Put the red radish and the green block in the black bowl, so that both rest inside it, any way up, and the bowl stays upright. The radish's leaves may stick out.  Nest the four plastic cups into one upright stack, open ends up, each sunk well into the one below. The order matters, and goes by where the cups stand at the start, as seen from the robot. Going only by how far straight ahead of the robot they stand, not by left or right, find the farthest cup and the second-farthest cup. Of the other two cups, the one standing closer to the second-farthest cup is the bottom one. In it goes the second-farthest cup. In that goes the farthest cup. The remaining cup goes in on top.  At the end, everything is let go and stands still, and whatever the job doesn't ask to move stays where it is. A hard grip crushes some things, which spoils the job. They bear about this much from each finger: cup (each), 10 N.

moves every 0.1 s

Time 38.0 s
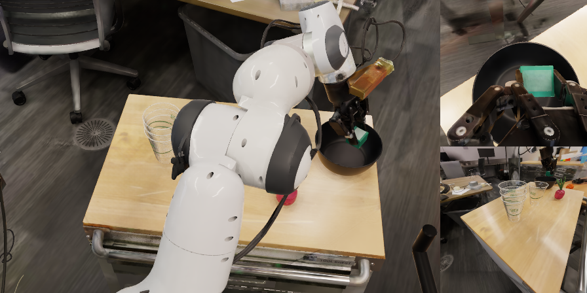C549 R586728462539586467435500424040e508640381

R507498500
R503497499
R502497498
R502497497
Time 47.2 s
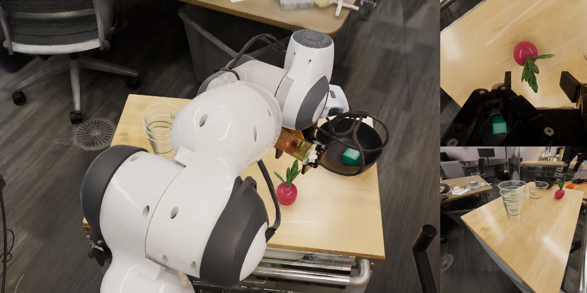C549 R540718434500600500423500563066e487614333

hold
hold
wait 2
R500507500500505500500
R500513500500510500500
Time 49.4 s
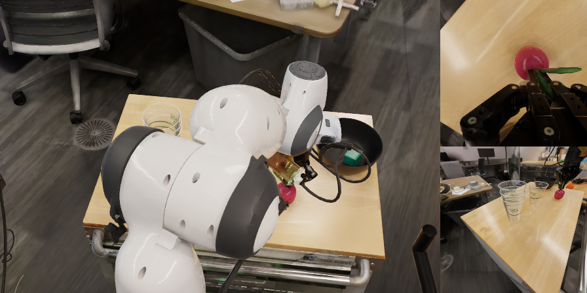C549 R541737435500600500435500576010e491615342

R499499497500500500490
hold
hold
hold
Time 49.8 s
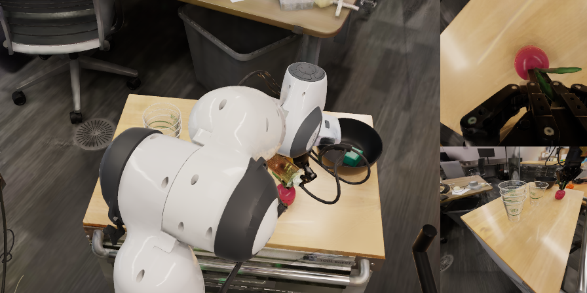C549 R540737434500600500435500576010e490615341

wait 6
R501492501
R501484501
R503462504
R506442506
R519436520
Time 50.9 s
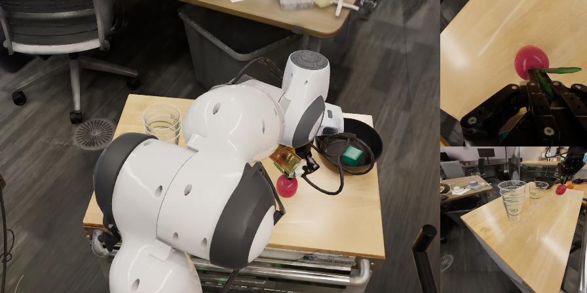C549 R541727436500600502435499576010e489615339

R532438533
R548459550
R560481563497499501490
R567501572496499502490
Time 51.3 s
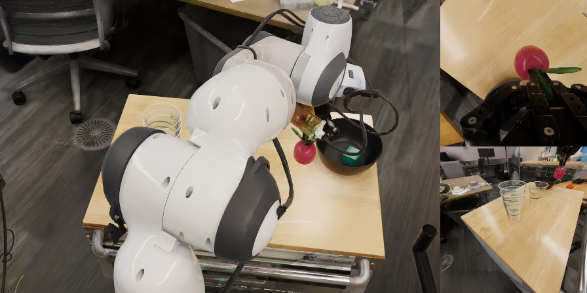C549 R552711448502600504435498576010e492616344

R569512577495499502490
R563515571495499502490
R555513564495499502490
R541510549496499502490
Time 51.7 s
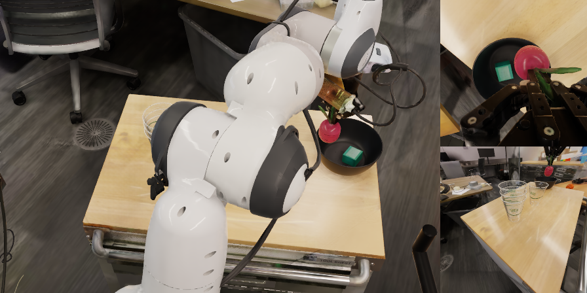C549 R567713464502600503436499577010e502624362

R530507537496498502490
R518505523497498502490
R510503514497499501490
R505503508
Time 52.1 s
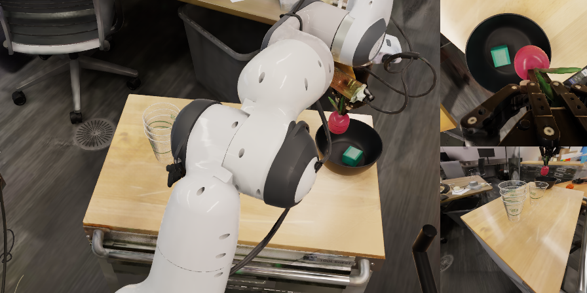C549 R574714472501600502435499576010e508632371

R502503504
R501504502497499501490
R500505501497499501490
R501505502
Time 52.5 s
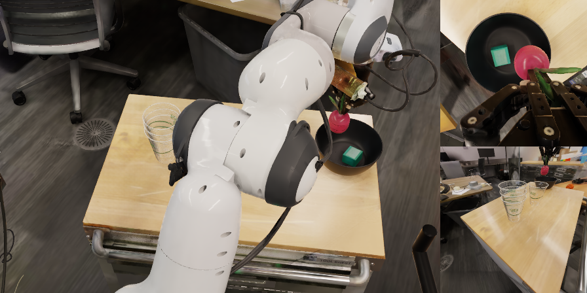C549 R575714472500600501435500576010e509633372

R501505502
R500503502
hold
hold
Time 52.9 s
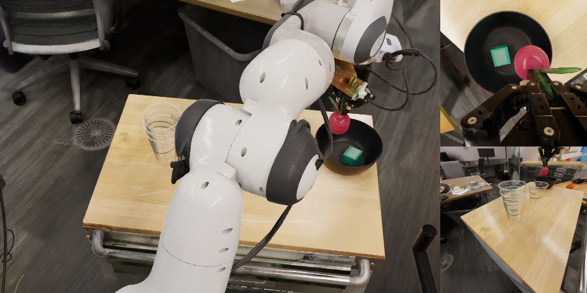C549 R575715473500600499435501576010e509634374

R499498499
R500498499
R500499498
R499499498
hold
R499500499
R499500499
R499500499
R499499499
R499500499
R499500499
R499500499
R499500499
hold
R498507498
R497515497
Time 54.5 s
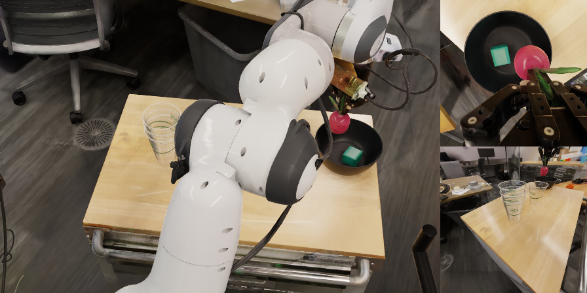C549 R575715473500600499435501576010e509634374

R497532497
R497547498
R499551500
R500551502
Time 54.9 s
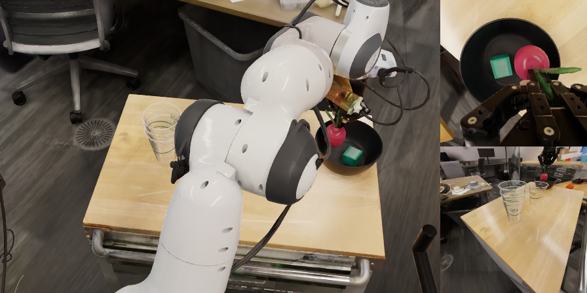C549 R574724471499600498435501576010e509634374

R501541504
R502532506
R502519507
R502511508
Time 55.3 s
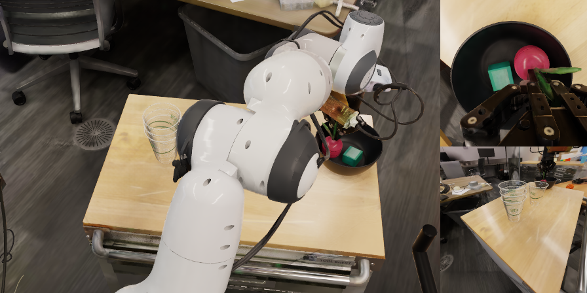C549 R573735470499600497435501576010e509636375

R502506508
R502504508
R503504508
R503504507
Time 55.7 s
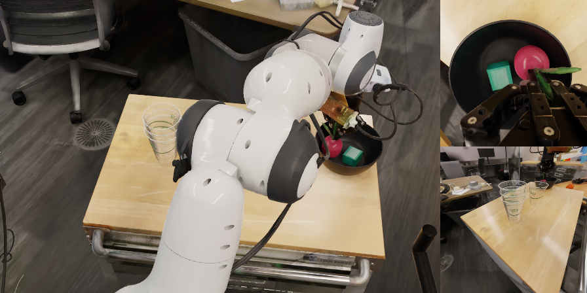C549 R574735471499600498435501576010e509636375

R502504506
R502504504
R501504503
R501504502
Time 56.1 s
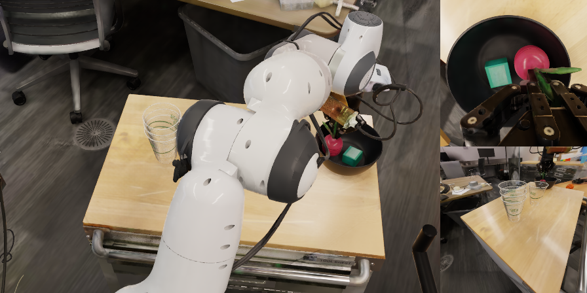C549 R574735472500600499435501576010e510636375

R500504501
R500504501
R500503501500500500532
R500503501500500500532
R500503501500500500532
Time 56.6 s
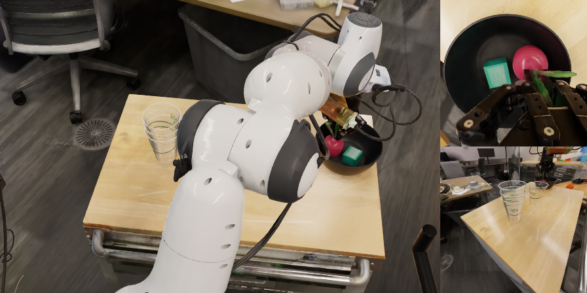C549 R574736472500600500435501576024e510636376

R500500500500500500522
R501488499500500500513
R500480499500500500505
R500460499
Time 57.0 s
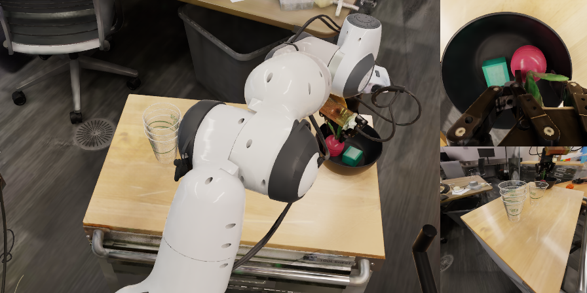C549 R574736473501600500434500576042e510637376

R500441497
R497429495
R496424493
R484440489498501501494
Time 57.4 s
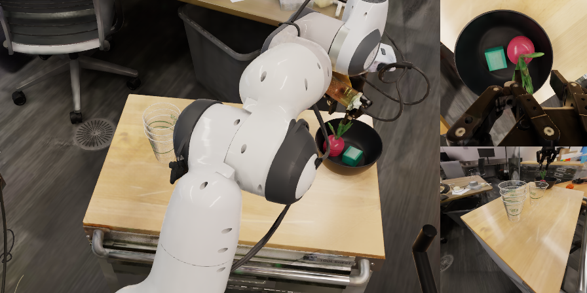C549 R574719474501600502434499575042e508634373

R472458487498501501494
R450482483497501501495
R430497480497502501500
R416506475497502500500
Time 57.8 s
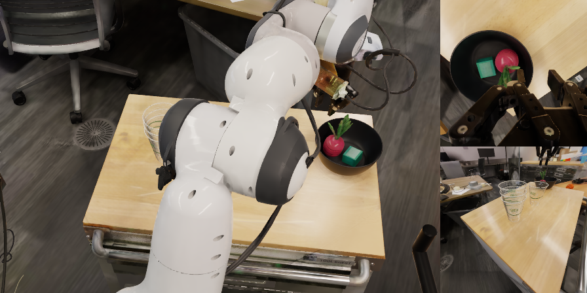C549 R561714473498600501433498575036e503629369

R411508472498502499500
R411508468499502498500
R414507465499502497500
R419507465499502496500
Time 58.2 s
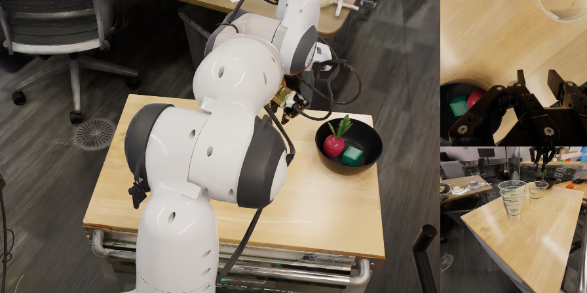C549 R533718470496600500434497575036e494622361

R423507466499502496500
R436505469499502495500
R448503473500502495500
R466500478500502496500
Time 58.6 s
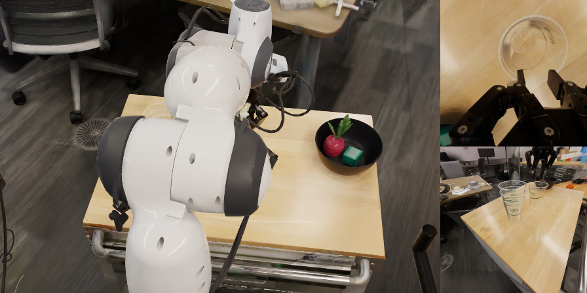C549 R511722465497600500434498575036e488618353

R480498482500502496500
R493496486500502496500
R501495489500502496500
R504494491500501496500
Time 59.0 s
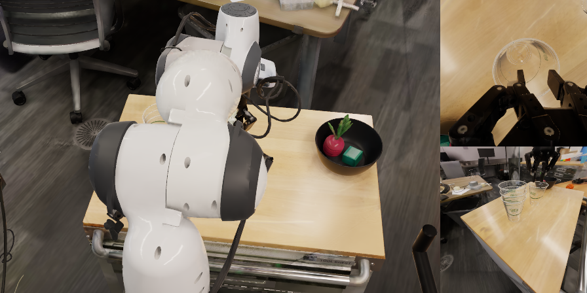C549 R506723462497600500434498575036e487617351

R505494492500501496500
R505494493500501496500
R504494494500501497500
R502496496
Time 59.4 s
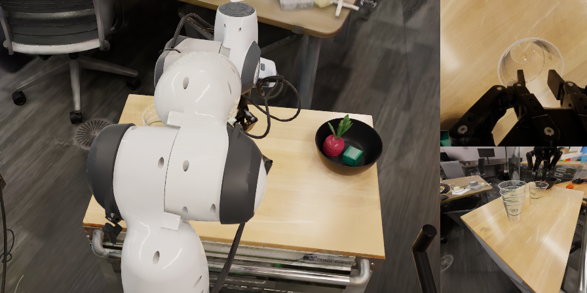C549 R507721461499600500434500575036e487617349

R501498497
hold
hold
hold
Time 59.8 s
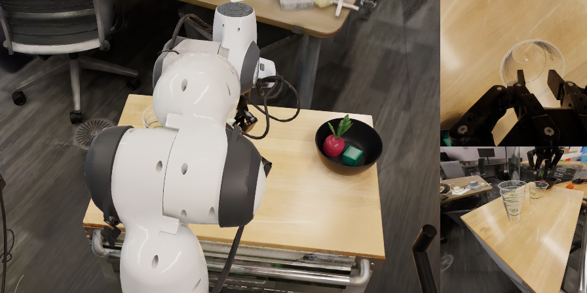C549 R507721460500600500435500576036e486616348

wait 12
R500499502
R500499502
R500499502
hold
hold
hold
